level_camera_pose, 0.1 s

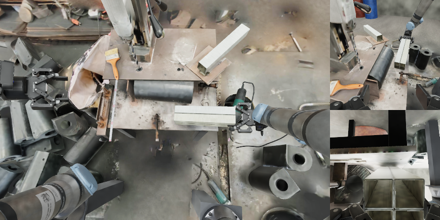R 268 806 217, -95 29 12, -12 -1 -99, 81. L -371 527 253, 84 50 19, 22 1 -98, 82. Camera 893, -5 95 31, 100 5 0
R567701304405529512488499401081 L407632313584550519522501402082

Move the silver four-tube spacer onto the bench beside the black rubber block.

R558685306417554511486499401042 L407632313584550519522500402082
